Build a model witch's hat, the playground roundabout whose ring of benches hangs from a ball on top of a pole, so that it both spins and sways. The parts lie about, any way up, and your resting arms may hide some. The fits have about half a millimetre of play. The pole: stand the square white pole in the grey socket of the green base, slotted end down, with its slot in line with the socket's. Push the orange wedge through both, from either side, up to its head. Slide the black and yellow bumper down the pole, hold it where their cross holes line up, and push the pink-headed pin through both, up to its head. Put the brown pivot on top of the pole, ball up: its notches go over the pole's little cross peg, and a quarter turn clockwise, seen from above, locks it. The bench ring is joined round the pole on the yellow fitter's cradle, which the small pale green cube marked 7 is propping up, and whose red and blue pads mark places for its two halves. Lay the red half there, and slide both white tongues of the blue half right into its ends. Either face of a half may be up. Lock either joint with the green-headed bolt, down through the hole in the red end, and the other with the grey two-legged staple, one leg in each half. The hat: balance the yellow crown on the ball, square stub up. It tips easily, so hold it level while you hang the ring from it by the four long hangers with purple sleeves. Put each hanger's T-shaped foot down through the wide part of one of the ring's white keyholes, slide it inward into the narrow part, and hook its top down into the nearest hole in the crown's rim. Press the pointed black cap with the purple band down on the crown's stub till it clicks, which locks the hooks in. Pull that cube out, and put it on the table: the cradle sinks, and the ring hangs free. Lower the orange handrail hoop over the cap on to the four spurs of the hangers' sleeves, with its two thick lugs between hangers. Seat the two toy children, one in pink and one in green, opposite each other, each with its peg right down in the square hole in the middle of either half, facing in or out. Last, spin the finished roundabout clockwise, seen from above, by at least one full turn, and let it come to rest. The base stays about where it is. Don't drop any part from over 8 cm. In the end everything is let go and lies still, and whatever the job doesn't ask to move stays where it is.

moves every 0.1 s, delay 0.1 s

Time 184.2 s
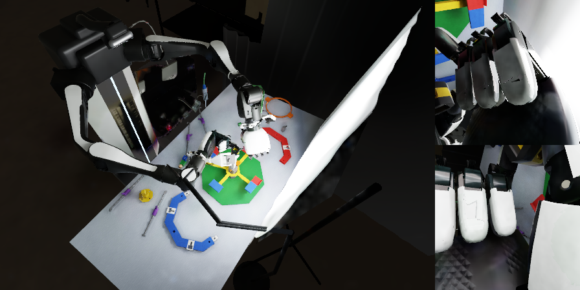C556 R517693377576565504505501400031 L531701385456588516531531410015

R499506501502498498490
R499509501
R499508500
R499504501
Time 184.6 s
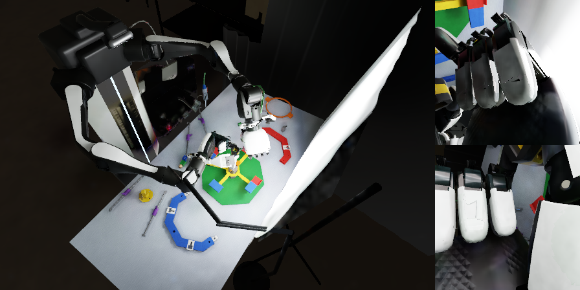C556 R517695377578563506506502400031 L530701385456588516531531410015

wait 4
R500502501499500501490
R500504501499500502490
R500504500
R500504500
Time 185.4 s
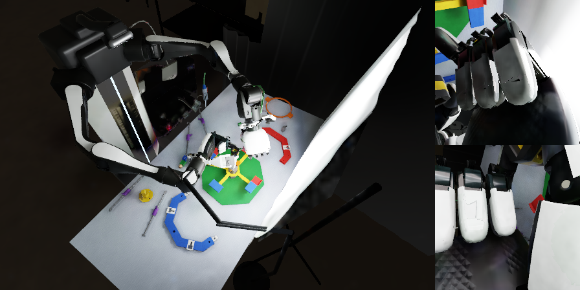C556 R517696377577563506506502400031 L530701385456588516531531410015

R500505500
R500506500
R500506500
R500506500
